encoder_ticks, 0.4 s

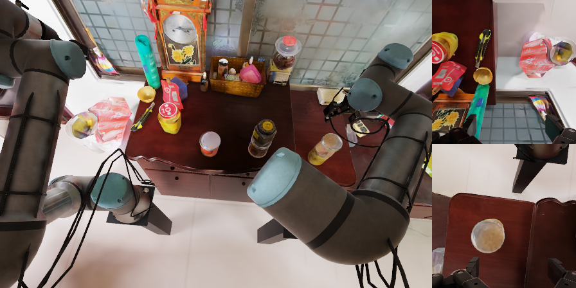R joints 53 -115 122 -97 -90 -43, 325 -430 242, 0 0 -100, -10 100 0, 87. L joints 94 -121 110 -108 -92 4, 368 498 427, 49 0 -87, 0 100 0, 87. Camera -184 7 957, 46 2 -89, 8 -100 2
2649,738,3441,940,1025,1559,87,3121,666,3302,824,999,2089,87

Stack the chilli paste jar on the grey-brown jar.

3005,747,3419,952,1024,1700,88,3121,666,3302,824,999,2089,88
